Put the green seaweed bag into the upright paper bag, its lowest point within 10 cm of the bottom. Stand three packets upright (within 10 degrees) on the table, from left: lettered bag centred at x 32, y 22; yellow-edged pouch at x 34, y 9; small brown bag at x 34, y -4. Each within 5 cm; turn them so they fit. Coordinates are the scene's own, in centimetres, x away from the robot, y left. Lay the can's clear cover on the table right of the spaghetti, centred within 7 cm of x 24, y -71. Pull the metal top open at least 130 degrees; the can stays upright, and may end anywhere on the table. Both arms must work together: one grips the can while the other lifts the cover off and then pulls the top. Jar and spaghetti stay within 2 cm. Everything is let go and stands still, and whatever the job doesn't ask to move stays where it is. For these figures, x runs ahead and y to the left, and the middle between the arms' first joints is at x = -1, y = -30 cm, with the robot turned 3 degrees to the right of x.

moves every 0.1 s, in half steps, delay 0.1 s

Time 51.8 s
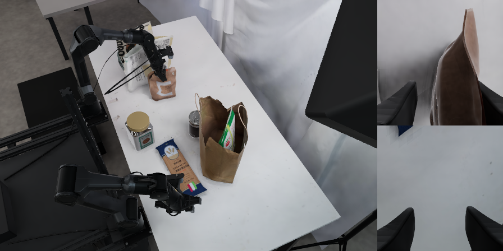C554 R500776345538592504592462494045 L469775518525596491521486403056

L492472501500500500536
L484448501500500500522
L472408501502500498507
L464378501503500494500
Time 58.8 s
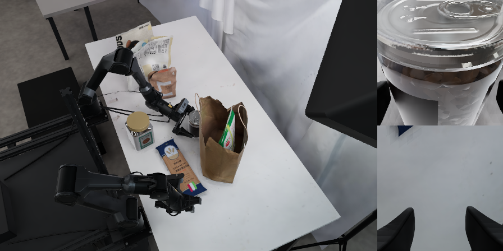C554 R500776345538592504592462494045 L512795456582541461458499409099

L504512504
L504506504
L505500506
L505498506
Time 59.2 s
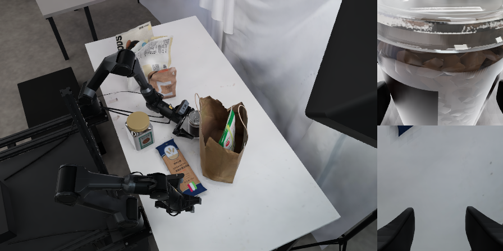C554 R500776345538592504592462494045 L513797456582542461458499409099

L503498506
L503498506
L503500506
hold
hold
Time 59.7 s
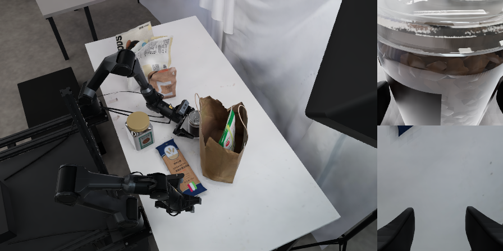C554 R500776345538592504592462494045 L513796456583541462458500409099

hold
R500500500500500500540 L500500502502500502460
R500500500500500500540 L500500500502500502460
R500500500500500500537 L500500502500500502460
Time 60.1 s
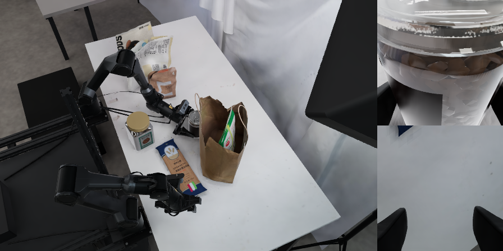C554 R500776345538592504592462494058 L513796456583541462458500409085

R500500500500500500518 L500500500500500502460
R500500500500500500507 L500500500500500502460
L498500500502500502460
hold
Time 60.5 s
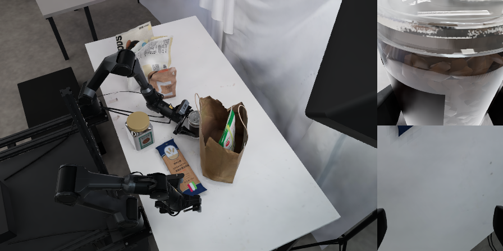C554 R500776345538592504592462494096 L513796456583541462458500409074

hold
L490474503
L482450506
L474424504
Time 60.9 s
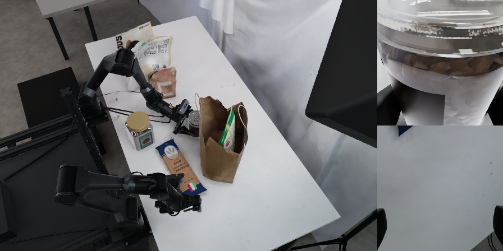C554 R500776345538592504592462494096 L512796457582544463459500409074

L476400498495502492490
L479384494495502488490
L489410493495502486490
L487416487495502488490
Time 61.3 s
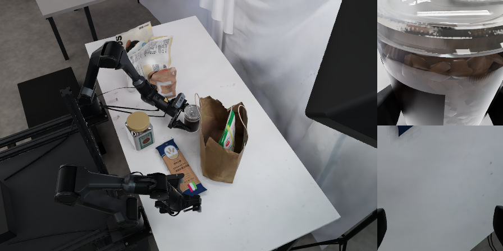C554 R500776345538592504592462494096 L507787457581547464459501409074

L480412478495502490490
L473400472495502492490
L481416472495504490490
L481420464495504490490
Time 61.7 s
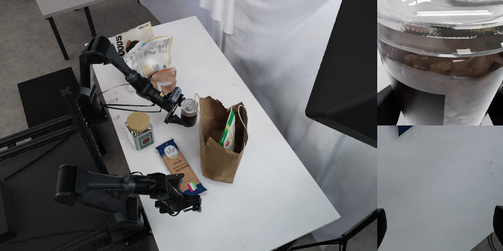C554 R500776345538592504592462494096 L503775456581547465460501408074

L476422454495504490490
L482432459495502490490
L483434449493502491490
L482436441493500493490
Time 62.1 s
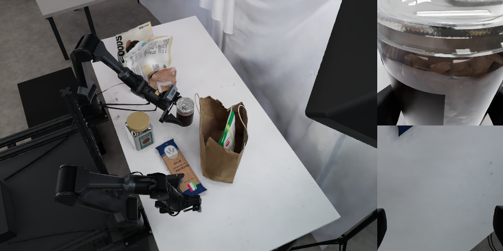C554 R500776345538592504592462494096 L499767451581547464459501409074

L479440426495500492490
L480440417495500490490
L482442415495502488490
L482444417495502488490
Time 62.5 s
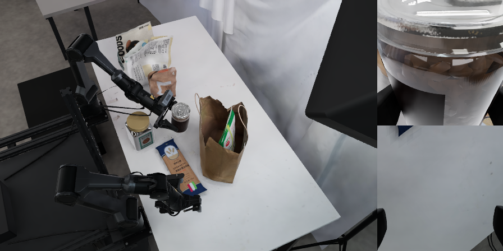C554 R500776345538592504592462494096 L495764442579549464458500409074

L480446419495502488490
L477450422495504488490
L473452424493506489490
L471456426493506489490
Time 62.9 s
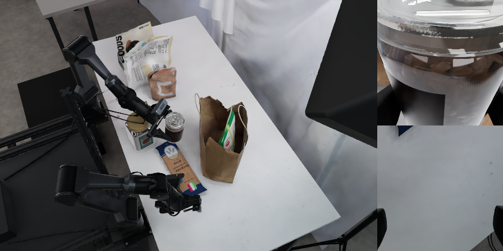C554 R500776345538592504592462494096 L489762428577550462455500411074

L467460427495508486490
L465462429495510486490
L468462433495510484490
L468464433495510484490
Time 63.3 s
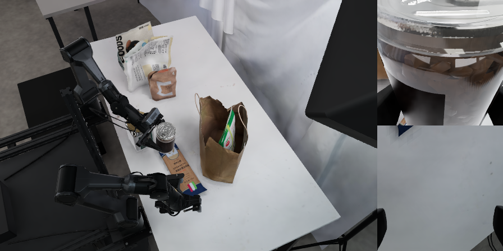C554 R500776345538592504592462494096 L480762414573551455448499415074

L468466433495508484490
L468470433495508486490
R483494516502494504500 L468480433495508488490
R467488529503486506500 L468488433495510488490
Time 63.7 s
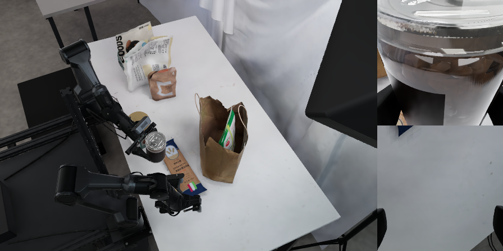C554 R500776345538593504593463494096 L472762403570550448441499419074

R450482543503478508500 L474504438493510487490
R442474550505476508500 L479518446493510487490
R441470552507476507500 L490534459491510487490
R441468552507476507500 L497546468491510487490
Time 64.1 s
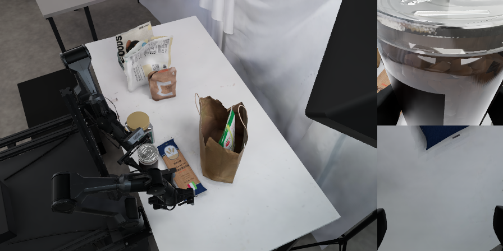C554 R492774351532594508594468506096 L466768393566550444435500424074

R439470554507476509500 L504554478491508487490
R439470554509478509500 L508554483489508487490
R439470552509478507500 L511550485489506485490
R437470552511478505500 L513550487487506487490
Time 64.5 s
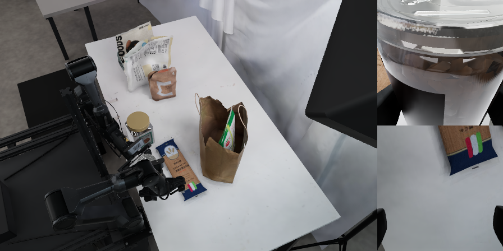C554 R484771360525596515594472520096 L464782391563550441431501427074

R439474554511476505500 L513548489489504487490
R441478556509476505500 L513548489489504489490
R445486557501474508500 L511542489489504489490
R451494559493474511500 L511534489489502489490
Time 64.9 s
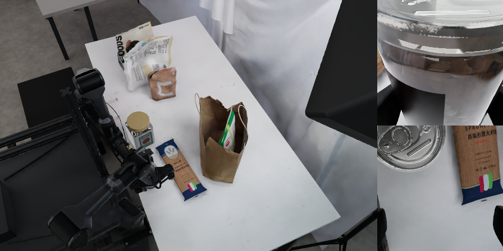C554 R474767369519595523591474533096 L464795390562549439430501429074

R470500539491484509500 L509516491491500491490
R477506536489486507500 L506514497
R481508534489484507500 L500512500
R479510538489482507500 L498512502
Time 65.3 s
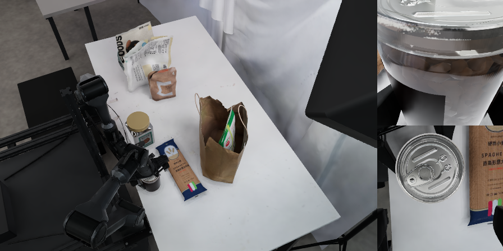C554 R468768376511597519587481545096 L466796389565542436430500429074

R485506532492486505500 L498512502
R489504529496490502500 L498512502
R488502527498490502500 L498512502
R488502525498490502500 L498512502
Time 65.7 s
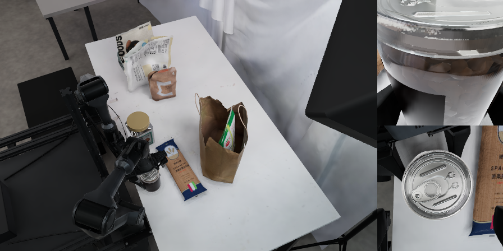C554 R467770380508599514584486552096 L466796389565542436430500429074

R490502523498492502500 L498512502
R490502523498492502500 L498510502
R490500523500492504500 L498510502
R490500523500494504500 L498510502
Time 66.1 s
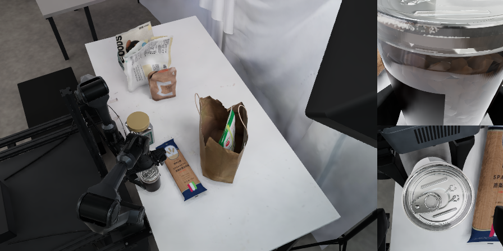C554 R465771383506599512582488556096 L466796389565541436430500429074

R492498517502494502500 L498510502
R493496513 L498508502
R495496509 L498508502
R497496508 L496508504
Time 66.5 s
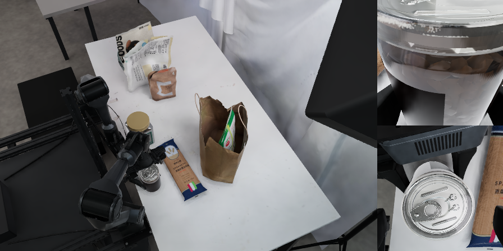C554 R465772384505599510581490558096 L467796388565541436430500429074

R497496508 L498508504
R497496508 L498508502
R497496506 L498508502
R498498504 L498506502
L498506502
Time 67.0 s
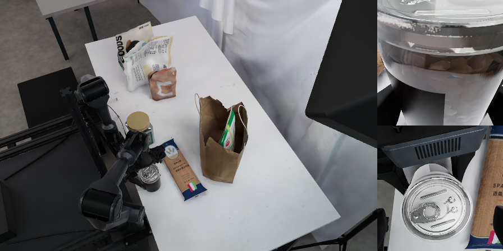C554 R464771385505599511580489559096 L467796388565541436430500429074

L498506502
L498506502
L498506502
L498506502
L498506502
L498506502
R504514496492500503500 L498506502
R505524491486500503500 L498506502
R507528491484500503500 L498506502
R505528491486502503500 L498504502
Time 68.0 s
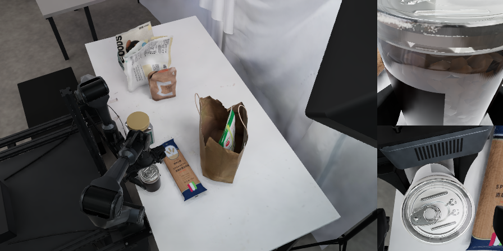C554 R465773385504600508580493560096 L467796388565541436430500429074

R505524493490502503500 L498504502
R503522494492502503500 L498504502
R501522492494502503500 L498504502
R501524490492500503500 L498504502
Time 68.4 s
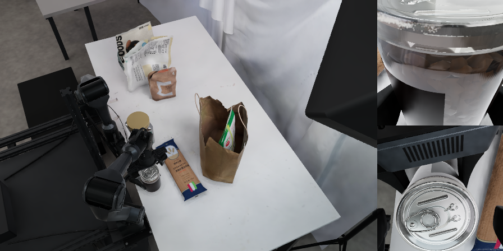C554 R465776385502600503580497560096 L467796388565541436430500429074

R501524490492500503500 L498504502
R501518490 L498504502
R499512492 L498504502
R499506492 L498504502
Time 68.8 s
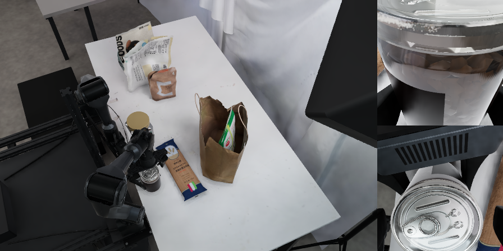C554 R465779384501600500580499560096 L467796388565541436430500429074

R499506490 L498504502
R499506490 L498504502
R499504490 L498504502
R499504494
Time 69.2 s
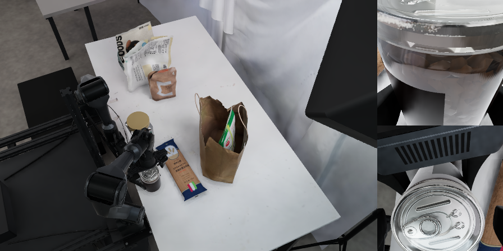C554 R465779384501600500580499560096 L467796388565541436430500429074

R500502496
hold
hold
hold
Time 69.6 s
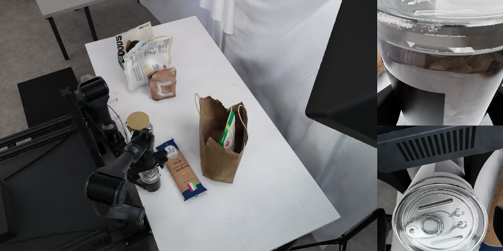C554 R465779383501600499580500560096 L467796388565541436430500429074

hold
R500500500500502500460
R500500500500502500460
R500500500500502500460
R502500500500500498460
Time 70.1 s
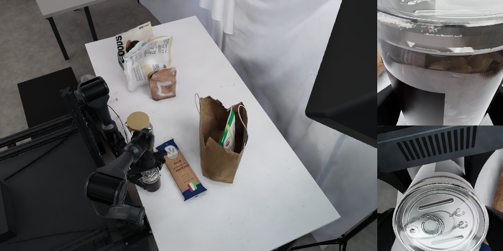C554 R465780383501600499580500560075 L467796388565541436430500429074

R500500500500500498460
R500500500500500500460
R500492500 L498506502500502502490
R500486500 L496512504502502504490
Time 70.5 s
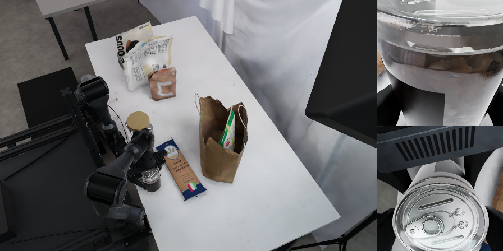C554 R465780383501600499580500559075 L467796388565541436430500429074

R502478500506500497490 L494514505
R502470504510500497490 L494516505503500506490
R502464504512500495490 L496514504
R503458506514498495490 L494514505503498506490
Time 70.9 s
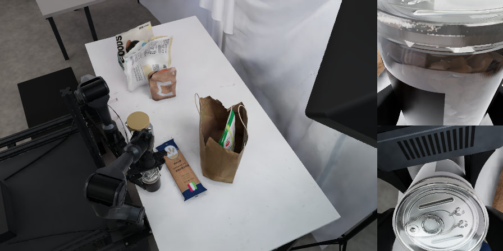C554 R465779383501600500580500559075 L467796388565540435429502430074

R503454508518498494490 L495516507501498508490
R503454508518498494490 L495516507501498508490
R523468490513506493490 L499510506
R546474474511514491490 L498506504500498504490
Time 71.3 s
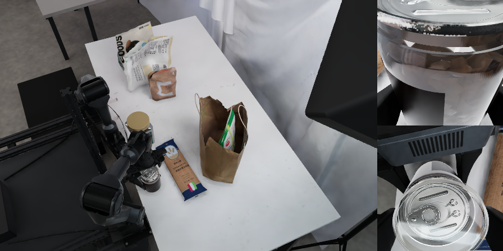C554 R465774384503600507581493559075 L467796388564540435429501430074

R565480462509520491490 L498504502
R572488451507520489490 L500500500498498502490
R573496447505520491490
R573502447503520494490
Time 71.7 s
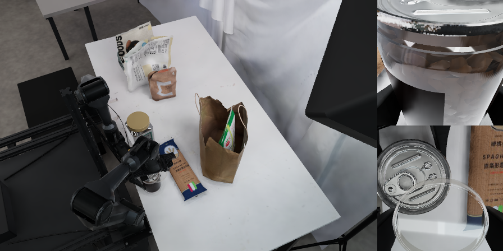C554 R475772378508599511588488547075 L467796388564540435429501430074

R574510451500520498490
R572516457500520498490
R570524459498520502490
R570530459496520504490
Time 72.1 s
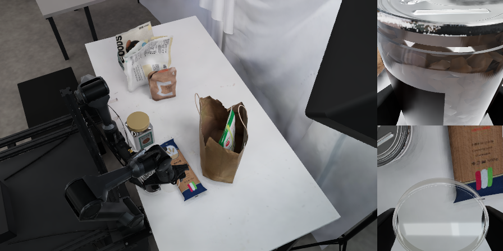C554 R486773369511599510593486534075 L467796388565540435429501430074

R570532457497520506490
R572530459497520506490
R575528461496520504490
R577526461496520502490
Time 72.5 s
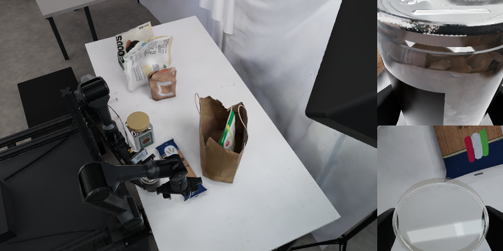C554 R494779362506600505597493523075 L467796388565540435429501430074

R577528461496520502490
R578528456496520504490
R576530457494520505490
R576532455494520503490
